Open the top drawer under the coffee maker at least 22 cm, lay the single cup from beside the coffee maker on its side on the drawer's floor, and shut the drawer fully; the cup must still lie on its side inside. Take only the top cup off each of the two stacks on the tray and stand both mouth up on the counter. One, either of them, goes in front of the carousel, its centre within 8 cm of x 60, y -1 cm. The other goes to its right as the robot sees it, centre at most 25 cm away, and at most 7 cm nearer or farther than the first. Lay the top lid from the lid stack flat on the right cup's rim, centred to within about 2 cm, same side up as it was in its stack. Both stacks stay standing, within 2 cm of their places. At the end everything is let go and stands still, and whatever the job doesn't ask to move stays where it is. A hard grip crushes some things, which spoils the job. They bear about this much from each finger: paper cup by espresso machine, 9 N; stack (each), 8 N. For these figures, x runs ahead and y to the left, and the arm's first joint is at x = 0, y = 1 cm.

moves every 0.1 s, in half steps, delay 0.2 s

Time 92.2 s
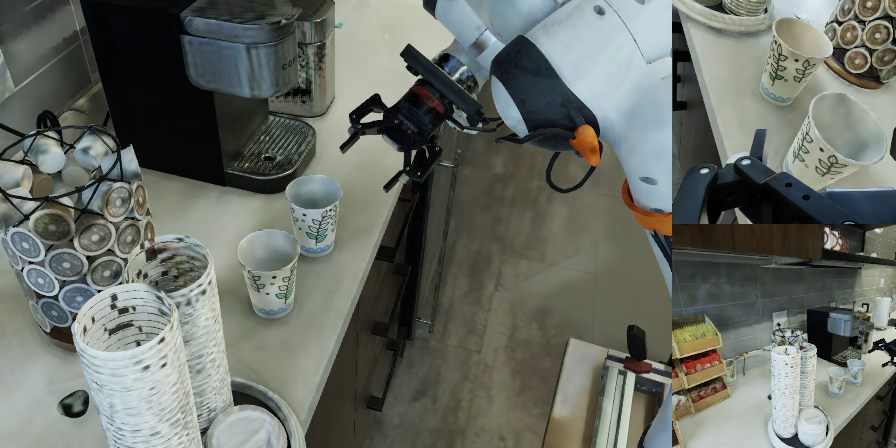C541 R509653448431548445428463558088e563566381

R494486405531478510500
R497488402533476510500
R499492410529480510500e626436451
R495488401530476512500
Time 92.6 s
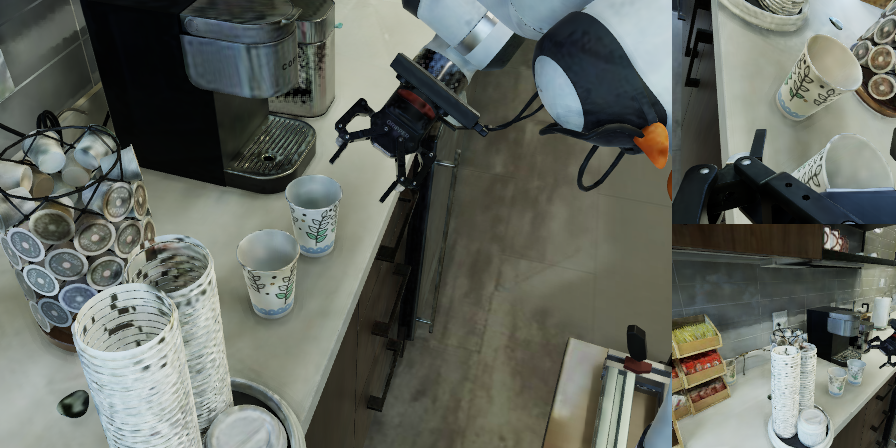C541 R507651437439558446421454540088e569557370

R492484393530474514500
R494484403526476513500
R490482394528474516500
R487482389528474516500
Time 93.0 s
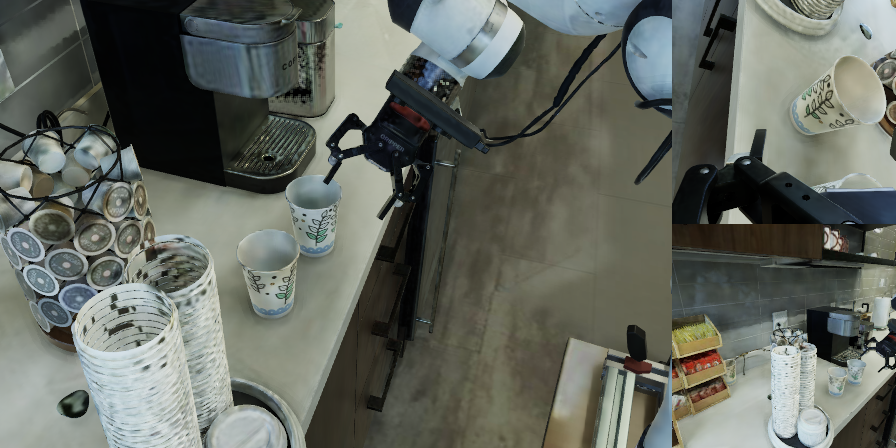C541 R505652427446567449417449522088e583550364

R488484402524478513500
R488482396526478513500
R488486394528476512500
R492490407525480509500e604506490
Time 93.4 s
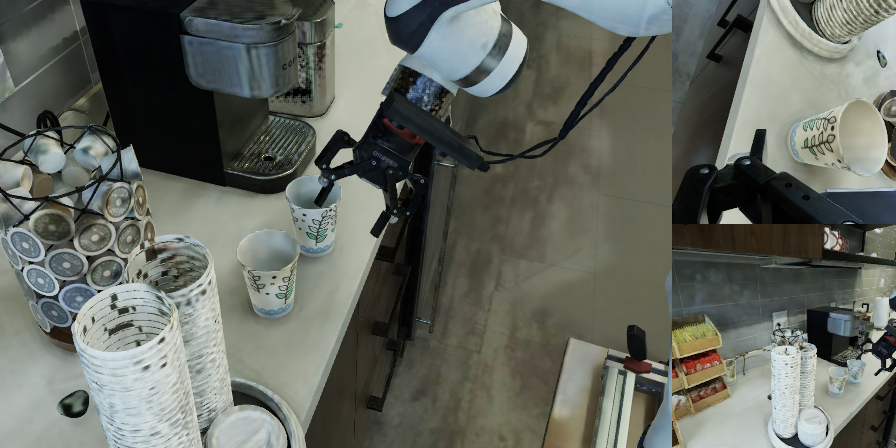C541 R503650415450572452417445503088e601547363

R492490403527478509500
R496494404531476508500
R500498416527478507500
R499498410527478507500
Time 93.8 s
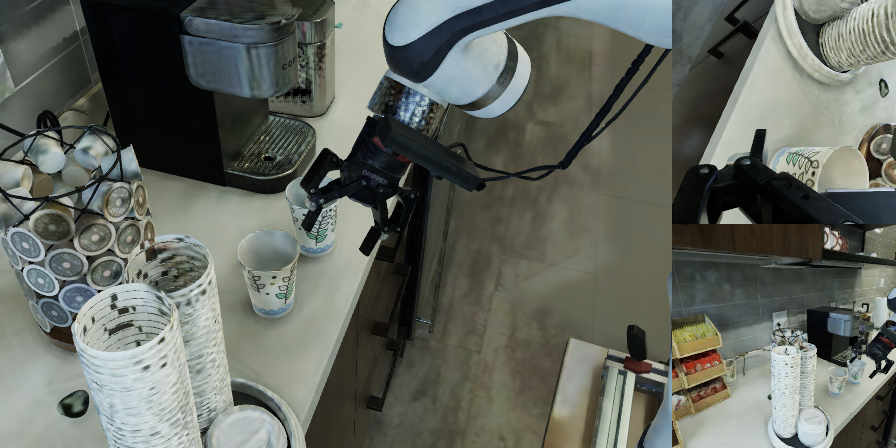C541 R500649403454577456419443486088e612547361

R499498408529476508500
R503500419527480507500
R501498413529478506500
R501500411531476506500
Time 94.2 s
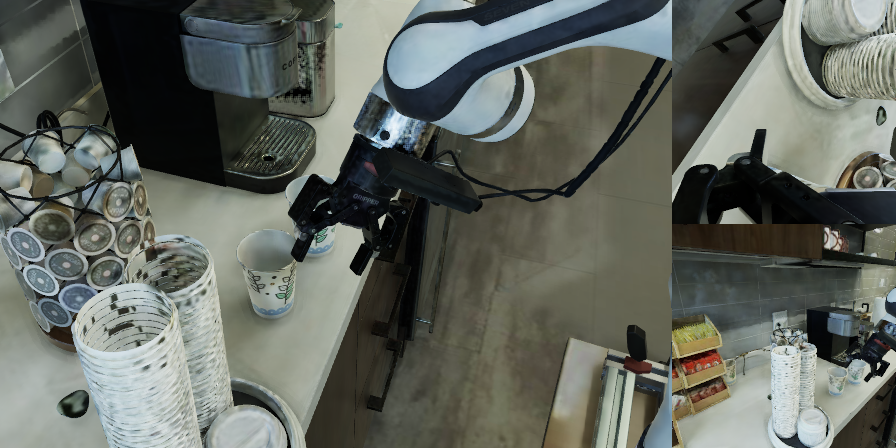C541 R497648391457582462423445468088e618548359

R503500421527478505500
R500502416529476506500
R498504416533474506500
R500506429527478505500
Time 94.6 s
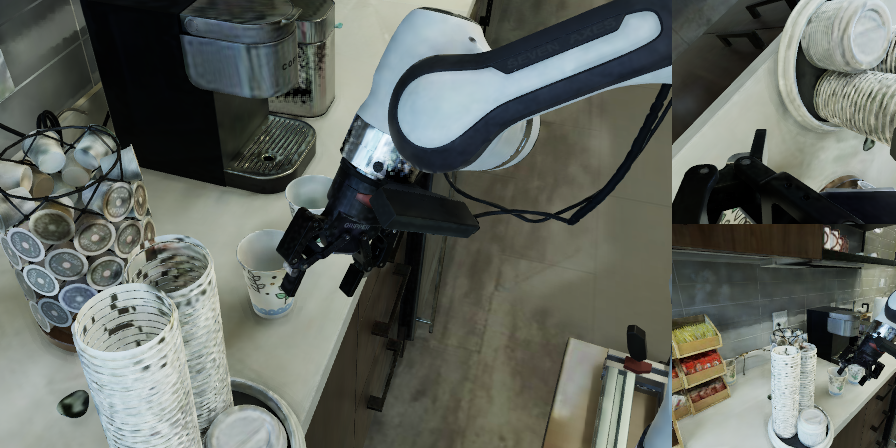C541 R495647379460587470428450451088e622548356

R494510426531476506500
R488514424535472507500
R481520421539468508500
R473526417542466506500
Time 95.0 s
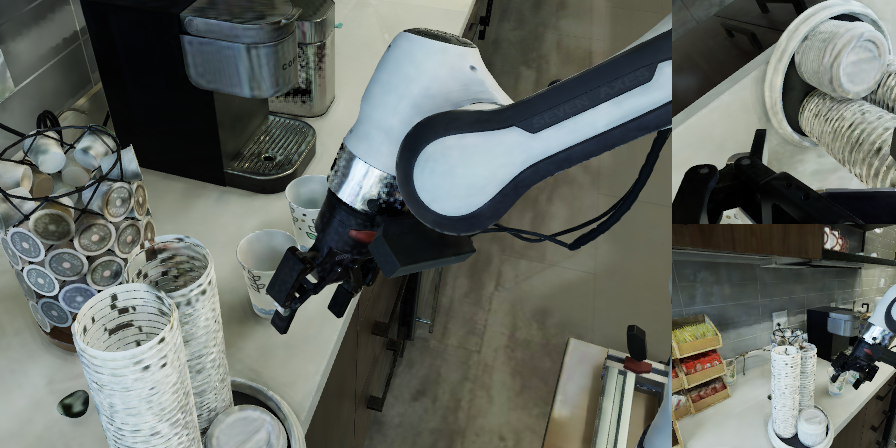C541 R492647369462590479436458436088e623548353

R465536426542464506500
R457544437544464504500
R453552450540466504500
R454552463536470503500
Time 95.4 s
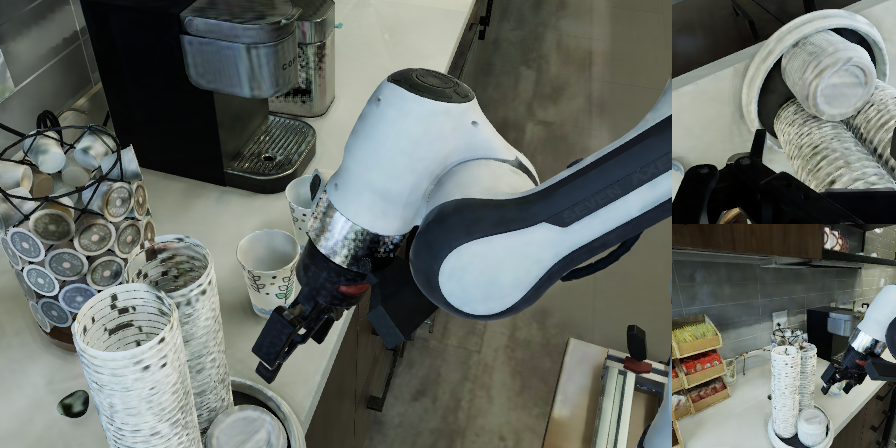C541 R487649357462592491449471419088e620547350

R458546476530474502500
R467532490522482502500
R471524492518486501500
R475518493516486503500
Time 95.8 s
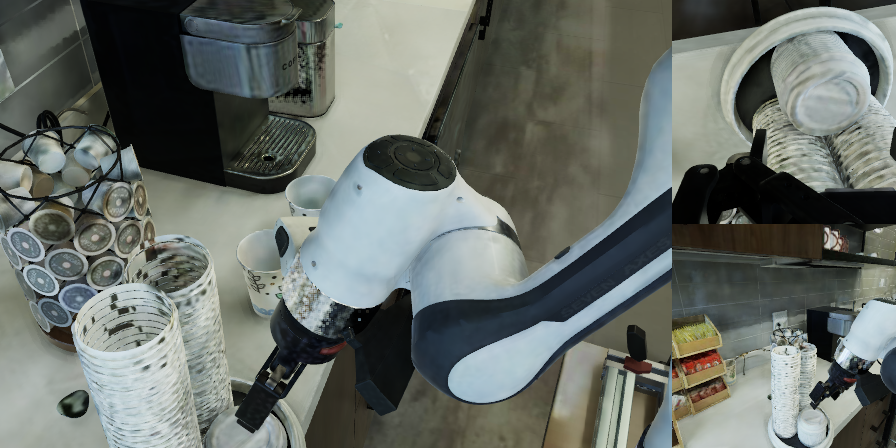C541 R481655351461592502462486408088e611546346

R477516492514488503500
R480518490514488503500
R482518490512488502500
R482518490512488502500
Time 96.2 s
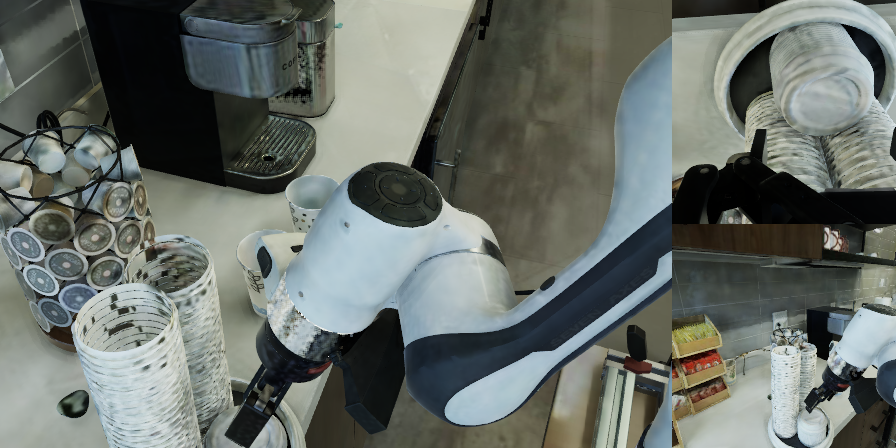C541 R478657350460591507468493406088e606545345

R482516490512490502500
R483514491510490502500
R487510493506494501500
R493508495504494501500
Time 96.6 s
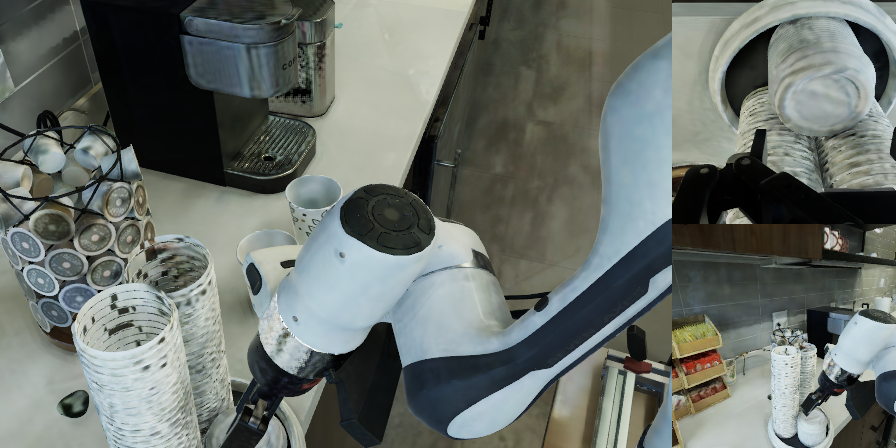C541 R476659349459591510472498404088e603545344

R494504497
R498504498
R498504498
R498504498
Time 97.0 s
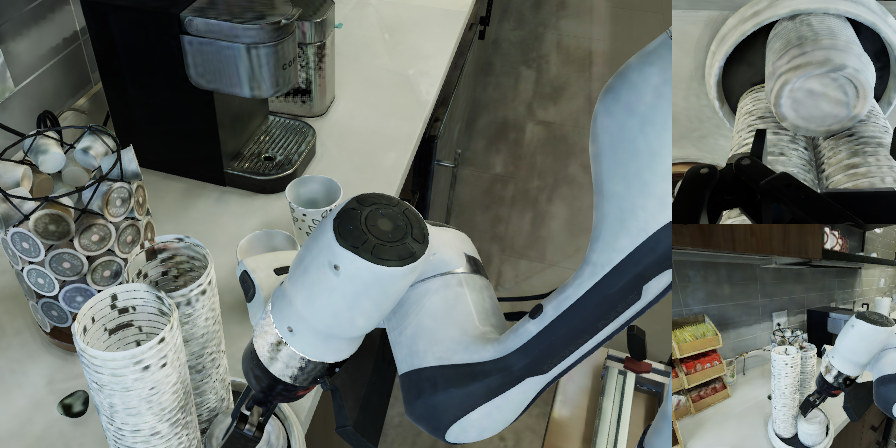C541 R475660348459591511473499404088e601545344

R500504498
hold
hold
hold
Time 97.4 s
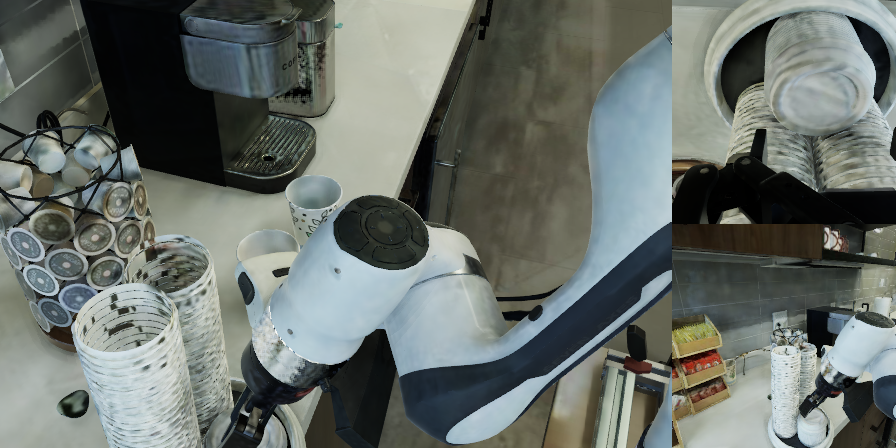C541 R474660348459590511474500403088e601545344

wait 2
R500512502
R498526502
R495536503
R493542503
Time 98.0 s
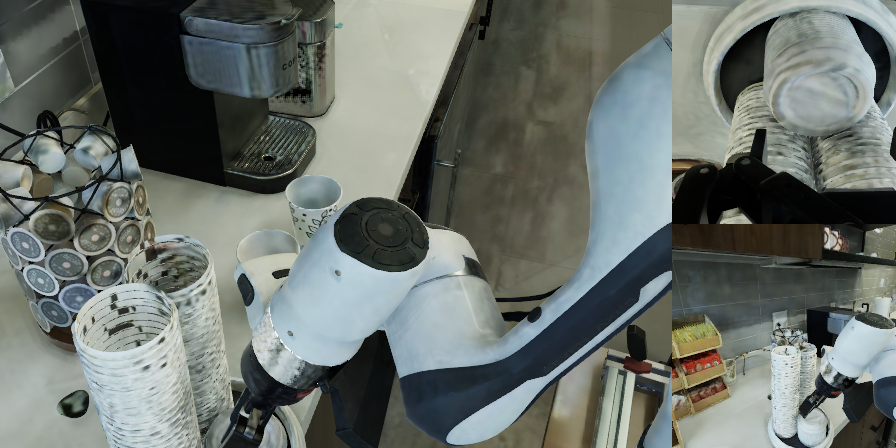C541 R474661348458590511475500403088e600545344

R494534501
R494528501
R496522499
R496518499
